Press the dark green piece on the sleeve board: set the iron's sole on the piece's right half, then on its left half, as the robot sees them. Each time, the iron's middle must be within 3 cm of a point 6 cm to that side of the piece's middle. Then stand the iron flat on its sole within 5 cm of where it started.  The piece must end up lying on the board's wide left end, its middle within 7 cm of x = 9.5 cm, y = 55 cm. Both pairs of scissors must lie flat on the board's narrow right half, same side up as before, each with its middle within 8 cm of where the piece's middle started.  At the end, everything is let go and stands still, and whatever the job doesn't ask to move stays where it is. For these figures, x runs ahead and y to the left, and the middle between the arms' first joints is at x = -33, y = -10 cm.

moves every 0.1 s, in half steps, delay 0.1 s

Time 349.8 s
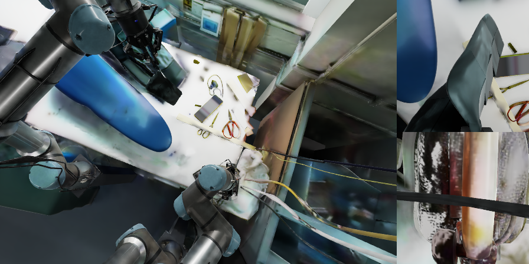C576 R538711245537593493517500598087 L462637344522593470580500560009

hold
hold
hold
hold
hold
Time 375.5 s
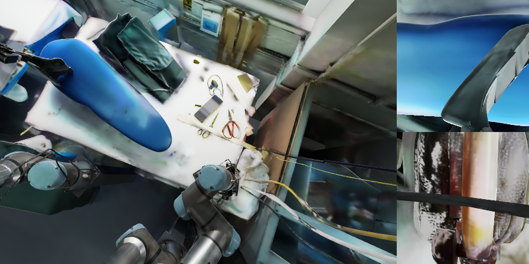C576 R538711245537593493517500598087 L346642354523593529421500562009

L531506476
L531506478
L524506483
L522506483
L520506485
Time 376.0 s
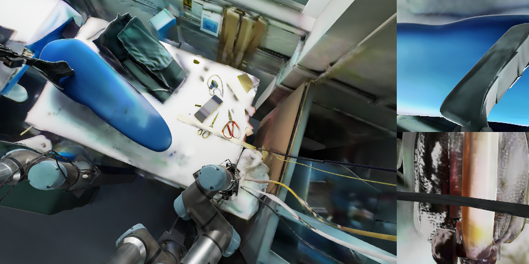C576 R538711245537593493517500598087 L350643351523593529421500562009

L520504485
L520504485
L518504485
L516504488
L516504488
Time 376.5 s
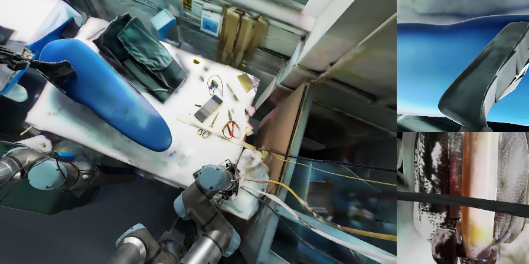C576 R538711245537593493517500598087 L353643349523593529421500562009

L513504490
L513504490
L511504492
L509504493
L509502493
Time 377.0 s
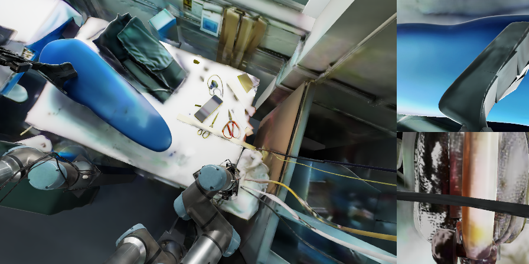C576 R538711245537593493517500598087 L355643347523593529421500562009

L509502493
L507502493
L507502495
L507502495
L507502495
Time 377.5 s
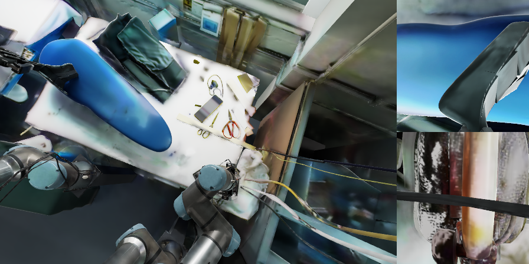C576 R538711245537593493517500598087 L357644346523593529421500562009

L507502495
L507504495
L507504495
L507504493
L507502493
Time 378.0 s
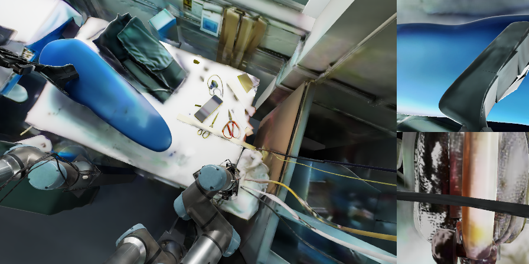C576 R538711245537593493517500598087 L358644346523593529421500562009

L505502495
L503502495
hold
hold
hold
